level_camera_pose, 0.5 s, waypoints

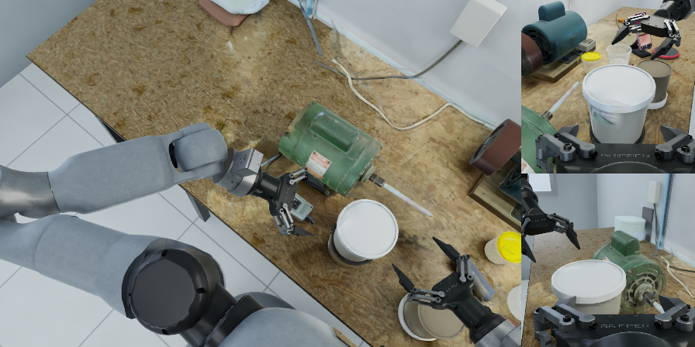R 311 805 150, -49 31 81, 85 -1 52, 102. L 131 816 231, 82 52 -23, -28 0 -96, 102. Camera 1034, 0 93 37, 100 0 0
R578701288451531581585499552102 L533704308582552477472500404102

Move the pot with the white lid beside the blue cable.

R565716288449521584586500552102 L545714303583550476472500404102
